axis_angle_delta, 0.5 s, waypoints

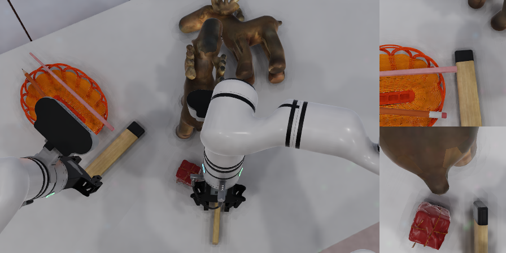R 287 -56 21, -15 8 -98, -52 -85 1, 29. L 439 121 51, 17 -30 -94, -94 -34 -7, 43. Camera 141 74 1002, 29 -15 -95, -46 -89 0

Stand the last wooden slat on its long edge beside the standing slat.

right position: 0.8 -1.0 6.4; rotation: 0.85 -0.53 0.06 3.9; gripper: 2.9
left position: 0.0 -0.2 0.0; rotation: 0.80 -0.37 -0.47 0.2; gripper: 4.2
